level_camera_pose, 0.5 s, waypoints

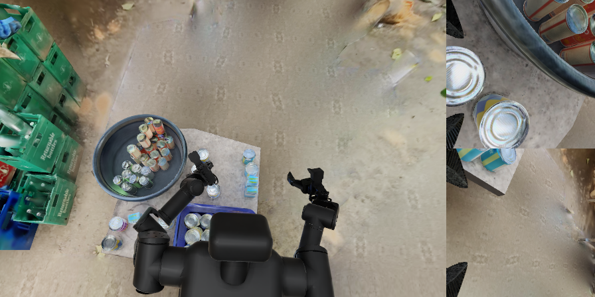R 408 1194 391, -15 60 78, 98 1 18, 95. L -130 1315 428, -29 86 42, 82 0 58, 95. Camera 1378, 1 92 39, 100 -2 0
R602799348485560578598501518095 L468829357471586542582500558095

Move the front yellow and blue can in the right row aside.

L468834357471586542582500557061
